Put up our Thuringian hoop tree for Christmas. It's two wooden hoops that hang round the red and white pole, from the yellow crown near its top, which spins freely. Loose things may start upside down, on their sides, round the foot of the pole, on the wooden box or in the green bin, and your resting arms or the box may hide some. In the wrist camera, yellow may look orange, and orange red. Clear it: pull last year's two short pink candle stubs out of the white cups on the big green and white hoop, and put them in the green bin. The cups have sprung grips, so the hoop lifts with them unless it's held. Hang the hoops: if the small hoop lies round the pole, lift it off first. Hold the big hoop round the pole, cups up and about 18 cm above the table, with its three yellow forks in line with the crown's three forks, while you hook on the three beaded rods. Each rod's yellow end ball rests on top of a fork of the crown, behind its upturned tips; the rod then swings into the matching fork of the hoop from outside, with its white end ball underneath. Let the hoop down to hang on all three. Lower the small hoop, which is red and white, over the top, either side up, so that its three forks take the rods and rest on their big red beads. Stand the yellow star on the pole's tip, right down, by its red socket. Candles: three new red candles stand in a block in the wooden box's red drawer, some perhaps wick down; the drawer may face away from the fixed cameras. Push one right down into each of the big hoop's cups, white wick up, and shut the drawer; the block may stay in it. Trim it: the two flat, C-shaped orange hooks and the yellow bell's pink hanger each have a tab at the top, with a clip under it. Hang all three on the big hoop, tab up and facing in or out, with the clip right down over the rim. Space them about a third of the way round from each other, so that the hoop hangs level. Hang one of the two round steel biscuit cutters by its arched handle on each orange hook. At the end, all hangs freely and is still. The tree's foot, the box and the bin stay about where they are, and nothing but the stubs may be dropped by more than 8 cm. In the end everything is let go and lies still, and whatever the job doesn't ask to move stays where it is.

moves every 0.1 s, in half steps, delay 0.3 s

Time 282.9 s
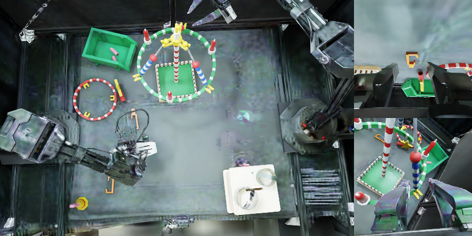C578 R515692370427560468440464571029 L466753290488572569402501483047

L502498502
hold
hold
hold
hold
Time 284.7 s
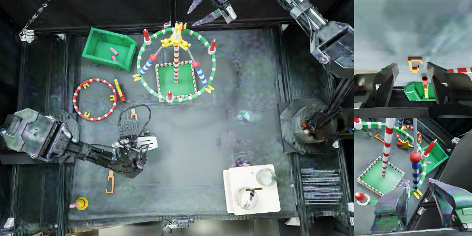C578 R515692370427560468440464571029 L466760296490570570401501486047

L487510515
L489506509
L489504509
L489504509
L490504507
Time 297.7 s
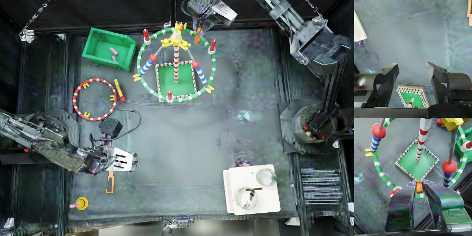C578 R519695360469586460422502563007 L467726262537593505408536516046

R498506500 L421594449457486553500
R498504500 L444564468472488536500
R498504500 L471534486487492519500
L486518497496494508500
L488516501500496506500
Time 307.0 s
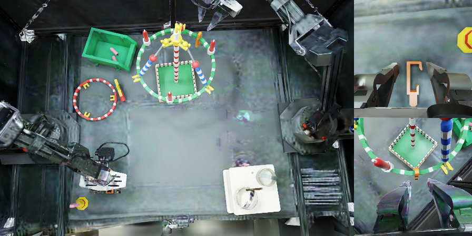C578 R526704372467585458423502564025 L444762239501597475400502502046

L492506499
L494504498
hold
hold
hold
hold
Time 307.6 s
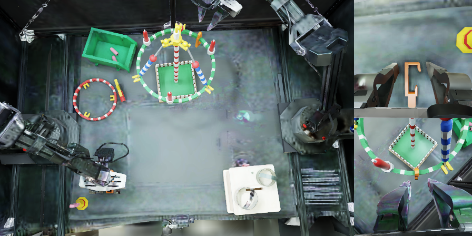C578 R526704372467585458423502564025 L443763239501597475400501502046

L500500500500498500460
L500500502500498500460
L500500500500498500467
L500500500500500500474
L500500500500500500474
L500500500500500500474
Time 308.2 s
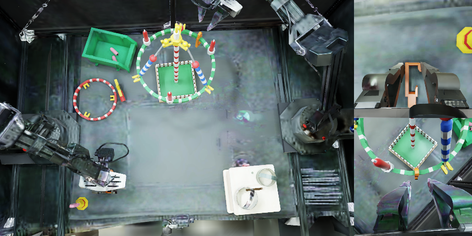C578 R526704372467585458423502564025 L443763238501597475400501502026

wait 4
R489488481498496506508 L500484500
R476474460495492514508 L500468502
R469464446493490518505 L504454500
R468460440493488520500 L510448497
R479462447495490518500 L520450497498504494490
R491466453495492514500 L524456500501508492490
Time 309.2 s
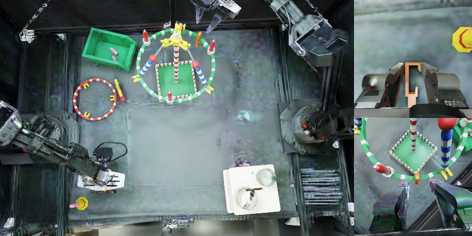C578 R523702368464582455421500561032 L442760239499597476400499502026

R499468458495492512500 L528460502499508490490
R499468460495492512500 L528460504499508490490
R499470460495492512500 L530460506499508490490
R499470460495492512500 L530460506499508488490
R508454434493488518500 L541450515501518484490
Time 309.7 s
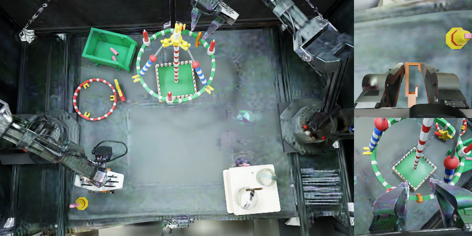C578 R520696359460576450418494557032 L443754240499597477400501506026

R516438413490484525500 L555436523503528478490
R517424387486480533500 L566424536504534472490
R514422373482476537500 L569416544506538470490
R494426365481476541500 L571414545506538468490
R478432366479476541500 L571410545506538468490
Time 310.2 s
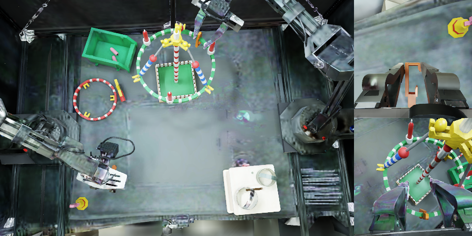C578 R522685344454566441414483548032 L449744244505598479403510524026

R458440367477478541500 L567410544506538468490
R450444369477478541500 L567408544506538468490
R446448368477480541500 L567408546506538466490
R448448366477480541500 L565404546508538464490
R456452379480484539500 L565402548508540464490
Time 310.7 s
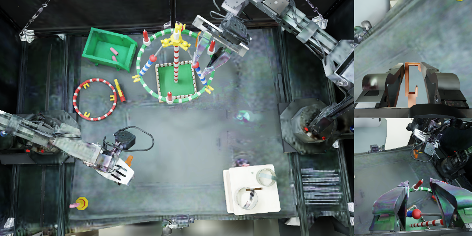C578 R516670316449541424415461536032 L461729253517596480420525554026

R463454391482486535500 L565398548508542464490
R480472435487492519500 L571392555511544461490
R492488469492496507500 L573384557511546459490
R498500494 L570382559511546457490
L568382558511546457490
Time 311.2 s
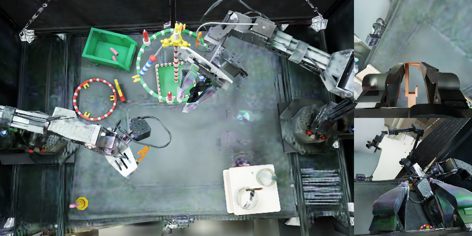C578 R508660293451518415424443531032 L471713262530593479446535577026

R500506502 L567384554513546457490
R500506502 L563382554513546457490
R500506500 L557380550513546457490
L551382551513544457490
L534414534508528468490
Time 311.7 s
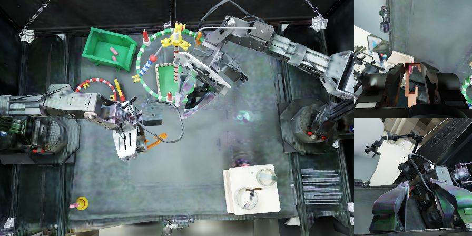C578 R507659290452515414425442532032 L484692273546585472491535593026

L519450517503510482490
L510472505501502492490
L508478502501502492490
L508478502501500492490
L508478502501500492490
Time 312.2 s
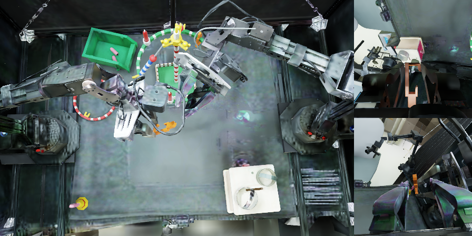C578 R507659290452515414425443532032 L490678281553577466518529594026

L506482502
L504490502
L502494502
hold
hold
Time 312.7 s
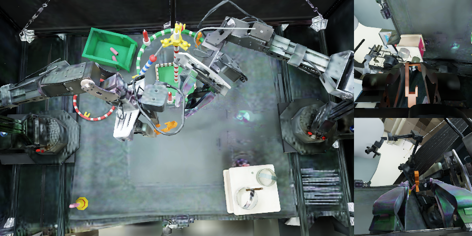C578 R507659290452515414425443532032 L491675280555576466520528594026

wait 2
R489504483502500500500
R482508469
R480508461
R484506465504498502500
R486504471
R488502475
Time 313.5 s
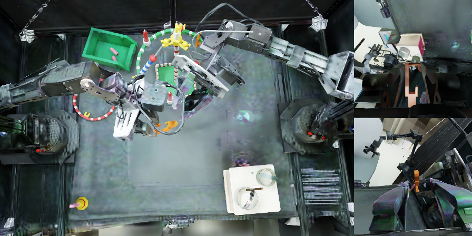C578 R505660288451515414425443533032 L491675281556576466520528594026

R489502477
R493500480
R493498484
R495496484
R495496486
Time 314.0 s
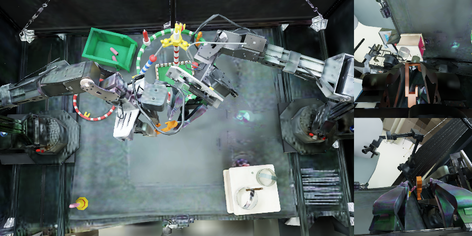C578 R502662283451516414425442532032 L491675281556576466520528594026

R495494486
R495496488
R497494488
R498494494
R498494496
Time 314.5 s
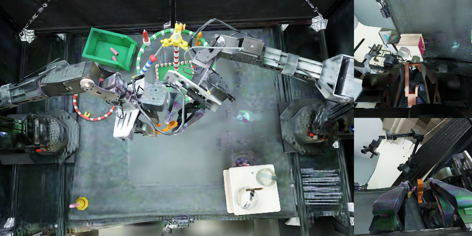C578 R501662281451516414425443532032 L491675281556576466520528594026

R500494494
R500492494
R500492496
R500494498
hold
hold
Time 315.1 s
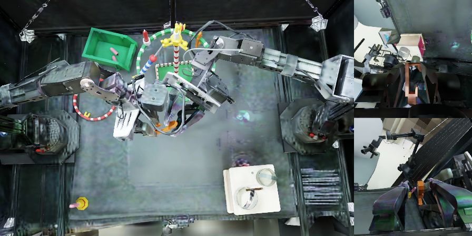C578 R501662280452516414425442531032 L491675281556576466520528594026

hold
hold
R500500500500500500468
R500498498500500500468
R500498500500500500480
R500498500500500500493
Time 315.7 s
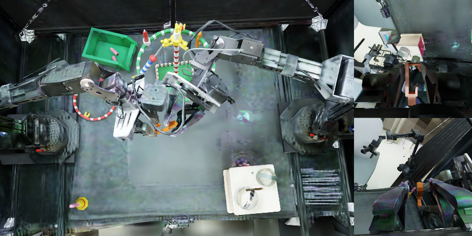C578 R501662280452516414425442531026 L491675281556576466520528594026

R500500500500500500493
R500500500500500500493
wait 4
L500502500500500500522
L500502500500500500522
L500500500500500500519
hold
hold
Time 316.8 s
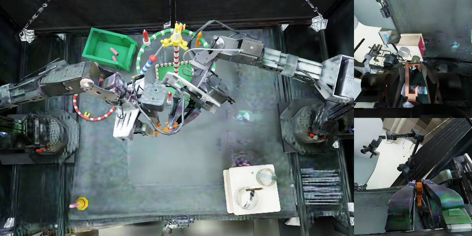C578 R501662280452516414425441531007 L491675281556576466520528594036

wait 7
L487480509
L473462518
L464446526
L462442528
R491506513492522494494 L448488495495482514487
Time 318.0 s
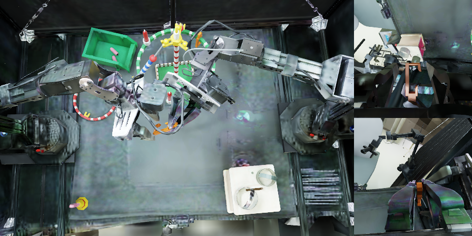C578 R501662280452516414425441531007 L490674281555576466520528594047

R480512527487546487494 L434534466490464527487
R478516539481560483494 L424570441488456537492
R479518541481564483494 L422584435488456539500
R483522545479564485494 L420588439489454539500
R485524549479564485494 L420592441489452539500
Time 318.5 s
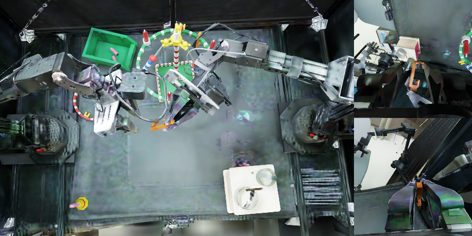C578 R498663284435514425431448550007 L477671280552580471497535594035

R489524551479564485494 L418592441489452539500
R492524556479564483494 L418596439491452540500
R496528558479564483494 L416596441491452540500
R500532562479564483494 L414598440491452540500
R502534566479564483494 L413598442491452540500
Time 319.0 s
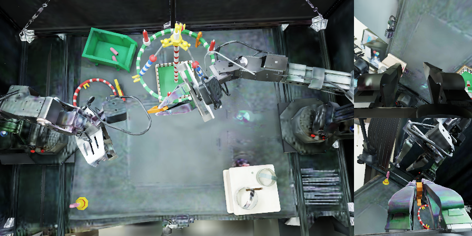C578 R494666293410514458456463582007 L461686267539589477456540580035

R504538570479564483494 L410598440493452540500
R506538570481564485494 L408598440495452540500
R508538569483564487494 L406598440493452540500
R512540563483564489493 L405598442493452540500
R512542561485564489493 L404596440493452540500
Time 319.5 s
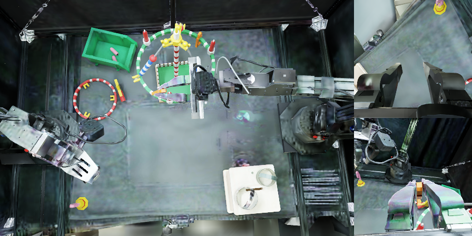C578 R493672309403522506502483599007 L440706251520596479415527546035

R515542549487564491493 L415586449496458534500
R521540541485564491493 L422578459498464530500
R530546530485564489493 L453552479503480520500
R535546524485564489493 L476532494505494510500
R543550515485564489493 L490522505506498506500
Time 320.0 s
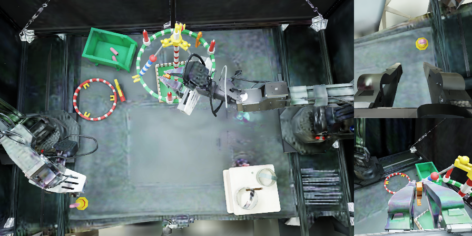C578 R496680320416532544545496589007 L423722239505596474401508513035

R549550511485564489493 L494520508508498506500
R556550504485564489493 L494520508508500504500
R560548498487564489493 L496518506508500504500
R538530498492542494493 L496514506506500504500
R516510501500518496493 L498510504
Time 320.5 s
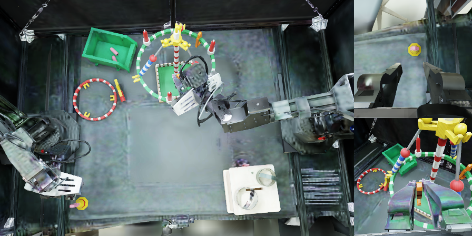C578 R507692324452548574585503553007 L420725236501596473400503507035

R502498504 L498504502
R498496504 L498502502
R498496504
R496496504
R498496504
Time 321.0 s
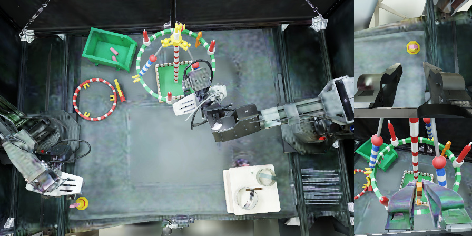C578 R512696323468553578593502537007 L419727237500597475400501507035

R498496504
hold
hold
hold
R500522500
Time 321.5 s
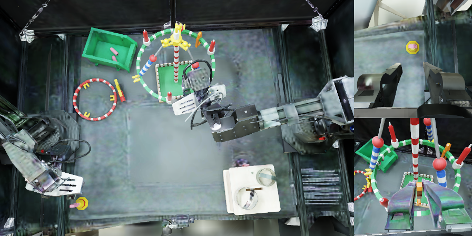C578 R511696323468552579593501537007 L419727237500597475400501507035

R500544500
R502562500
R504568500
R509556491
R513544479
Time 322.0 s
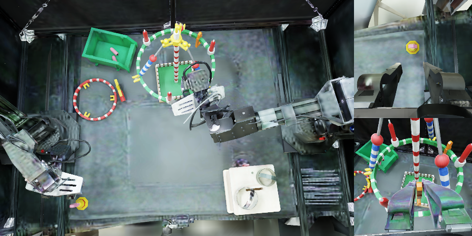C578 R511699323468551579593503536007 L419727237499597475400501507035

R518526467
R518514463
R516508473
R513510485
R513510491
